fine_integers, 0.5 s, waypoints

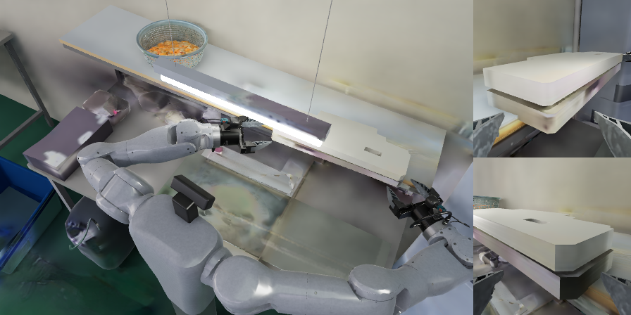R 552 -364 380, 54 84 -6, 84 -55 -3, 82. L 467 68 382, 74 -66 -10, -67 -75 0, 82. Camera -257 -386 1325, 49 39 -78, 62 -78 0
55210,-36424,37986,-16859,-8798,-15515,8223,46652,6837,38183,18973,-7283,17171,8151

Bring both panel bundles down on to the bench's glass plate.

58186,-34092,36675,-17793,-9269,-14742,8223,50193,4716,37088,19676,-7616,16536,8244
